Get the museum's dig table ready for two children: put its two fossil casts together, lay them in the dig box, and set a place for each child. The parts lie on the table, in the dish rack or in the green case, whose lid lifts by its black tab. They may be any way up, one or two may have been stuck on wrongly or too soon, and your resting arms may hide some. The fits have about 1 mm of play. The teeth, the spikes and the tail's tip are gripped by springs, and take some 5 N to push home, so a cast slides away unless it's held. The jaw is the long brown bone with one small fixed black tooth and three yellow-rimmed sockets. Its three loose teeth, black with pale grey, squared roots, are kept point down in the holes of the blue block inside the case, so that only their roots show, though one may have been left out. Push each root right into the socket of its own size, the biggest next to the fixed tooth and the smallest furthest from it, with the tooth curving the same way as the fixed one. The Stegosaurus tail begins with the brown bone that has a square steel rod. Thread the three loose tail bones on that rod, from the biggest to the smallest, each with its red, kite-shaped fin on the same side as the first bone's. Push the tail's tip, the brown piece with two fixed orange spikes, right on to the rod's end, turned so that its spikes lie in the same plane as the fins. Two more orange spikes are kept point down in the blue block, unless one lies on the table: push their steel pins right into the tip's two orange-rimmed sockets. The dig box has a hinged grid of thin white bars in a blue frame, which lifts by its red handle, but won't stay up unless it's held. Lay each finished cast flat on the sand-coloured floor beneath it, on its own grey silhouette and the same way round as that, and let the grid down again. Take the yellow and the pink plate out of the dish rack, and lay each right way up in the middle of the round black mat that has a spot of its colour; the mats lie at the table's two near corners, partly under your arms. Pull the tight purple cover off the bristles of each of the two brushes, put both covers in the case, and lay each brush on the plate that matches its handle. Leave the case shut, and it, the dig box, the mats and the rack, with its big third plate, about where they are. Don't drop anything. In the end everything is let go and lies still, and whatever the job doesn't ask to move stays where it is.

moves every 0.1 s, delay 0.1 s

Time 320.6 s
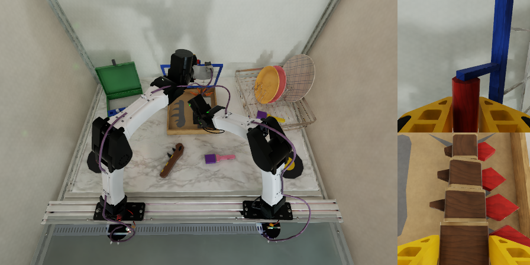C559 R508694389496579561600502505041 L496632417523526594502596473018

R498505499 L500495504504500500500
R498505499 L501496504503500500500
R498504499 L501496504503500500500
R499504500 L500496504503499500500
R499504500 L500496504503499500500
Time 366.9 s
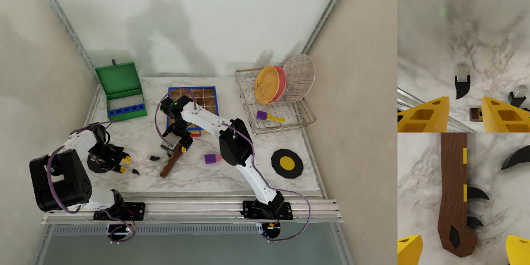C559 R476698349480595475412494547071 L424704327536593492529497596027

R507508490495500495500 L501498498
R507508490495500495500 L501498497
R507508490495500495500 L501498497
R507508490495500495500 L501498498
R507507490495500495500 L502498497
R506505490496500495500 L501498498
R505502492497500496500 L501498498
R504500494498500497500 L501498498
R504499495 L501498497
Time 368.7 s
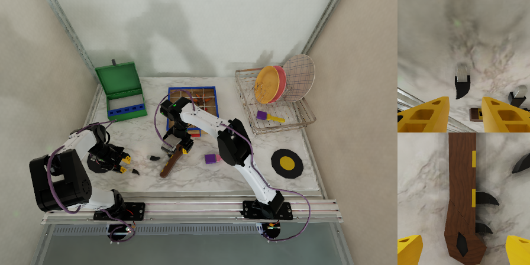C559 R477700347483594472412498547071 L424704327536593492529497596027

R502499498 L501498498
R502499498 L502498498
R502499498 L501498498
R502499498 L501498498
R502499498 L501498498
R502499498 L501498498
R502499498 L501498498
R502499498 L501498498
R501499499 L501498498
L501498498
L501498498
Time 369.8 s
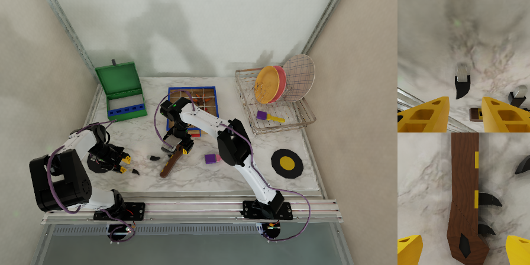C559 R477700347484594471412499547071 L424704326536593492529497596027

L500498498
hold
hold
hold
hold
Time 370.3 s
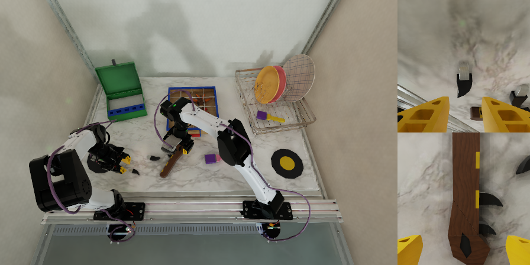C559 R478700347484594471412500547071 L424704326536593491529497596027

hold
R496505497501500502500
R493510494502499504500
R492518493501499504500
R490519496502500505500
R489518501503500506500
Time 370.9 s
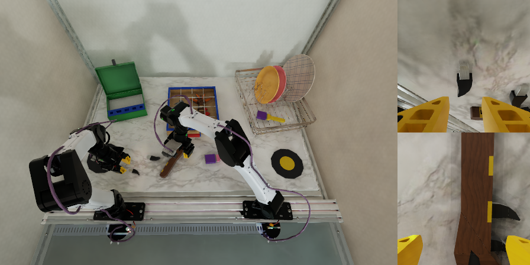C559 R478706343488594469411503546071 L424703326536593491529497596027

R490522502502501505500
R491516502502499505500
R492510503502498505500
R493507502502498504500
R495506501501499504500
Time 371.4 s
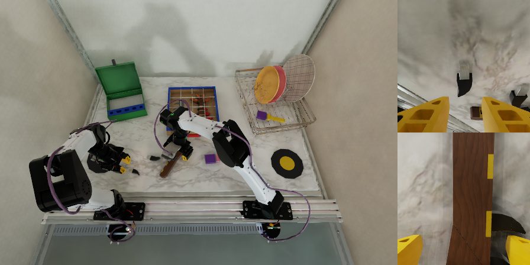C559 R477710343486594470411501546071 L424703326536593491529497596027

R496502501500500503500
R497498501500501502500
R497497501
R497497502
R497497502
R497497502
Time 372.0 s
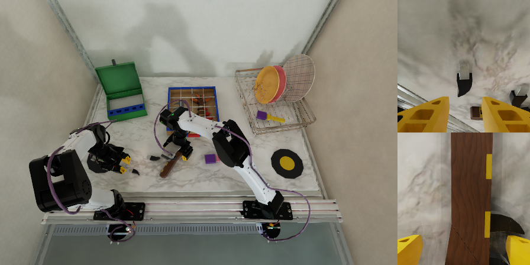C559 R477710343486594470411501546071 L424703326536593491529497596027

R497498501
R497498501
R498498501
R498498501
R498498501
R498498501
R498498501
R498498501
R498498501
R499499501500500501466
R500499500500500500466
R501499500500500500460
R500499500500500500462
R501499500500500500467
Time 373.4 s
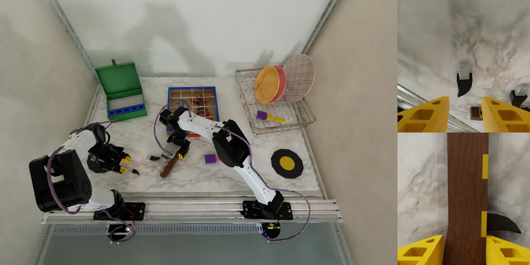C559 R476710343486594470411501546034 L424703326536593491529497596027

R500499500500500500468
R501499500500500500468
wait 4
R503477501501501501490 L511486501512501494508
R506454502 L521470503523503489508
R516440501500508502490 L528458506532506485512
R524430500500515504490 L531456506534508482509
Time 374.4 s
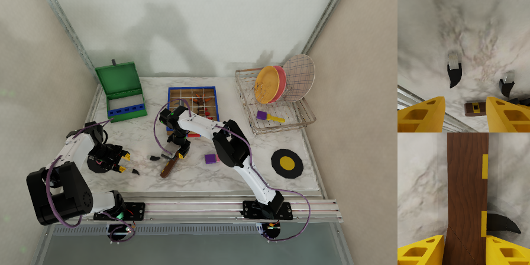C559 R477708343486594470412502547034 L425697328537593506529482594036

R535422501503526507490 L531457512536511482513
R541419504504534511490 L530456519539512483509
R544420508507540511490 L535455522539512482513
R542422513511542512490 L538454525539512481509
R542429509508543509490 L542453530541513482506
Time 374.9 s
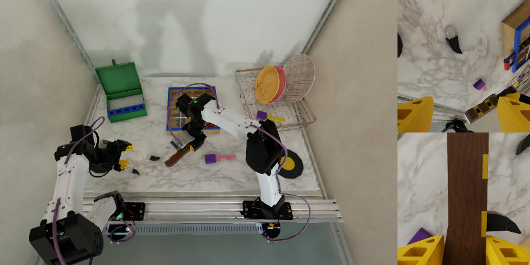C559 R495678343471594484436494577034 L436677332554572543530436570058

R545436505505544506490 L545450534542513482500
R532438517507545509490 L545450542544511483500
R521438528509545512490 L544449550545507484500
R509447533509545512490 L546449557545505484500
R501451537510545512490 L549446561547504483500
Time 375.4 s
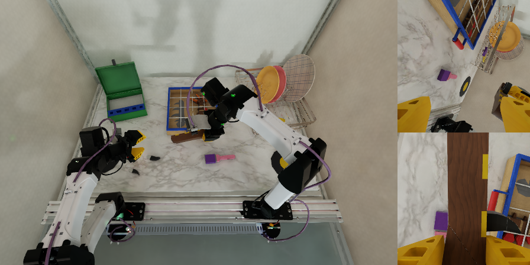C559 R506657346461592507483485597034 L452667342570542558523410537059

R491461543510545512490 L553432566553503482500
R484468549510545512490 L558421569559503480500
R480468553511545513490 L561419565559503480500
R476470554511544513490 L564418560558503481500
R482476546510540510490 L561423551553502483500
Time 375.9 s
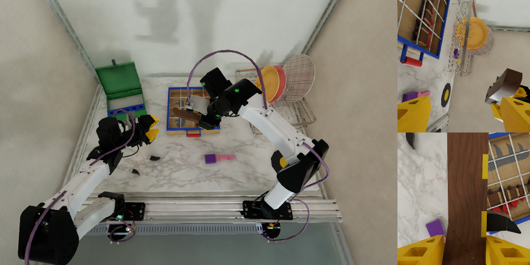C559 R505651357465590527530483594034 L464660357576521562516402513059

R489479538509535507490 L556428544546501486500
R494479530509527506490 L543432533539500488500
R495480526509521505490 L525440520532498489500
R498483518509513503490 L504451508523496490500
R498486514509506502490 L500464504517497492500
